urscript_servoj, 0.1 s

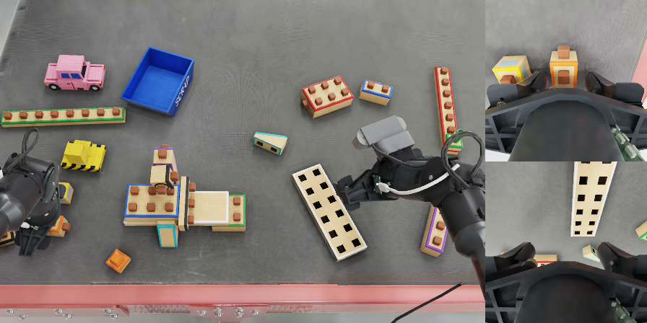R joints -4 76 -55 17 45 -33, 329 -256 132, 46 18 -87, -37 93 0, 83. L joints 0 96 -58 18 56 -95, 299 325 23, 3 25 -97, -99 14 0, 48. Camera -6 -4 840, 46 -5 -88, -4 -100 3
servoj([-0.0707, 1.3339, -0.9580, 0.2905, 0.7794, -0.5726]) # right
rq_move(8) # right
servoj([-0.0081, 1.6786, -1.0114, 0.3056, 0.9851, -1.6660]) # left
rq_move(111) # left

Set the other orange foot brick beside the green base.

rq_move(2) # right
rq_move(126) # left
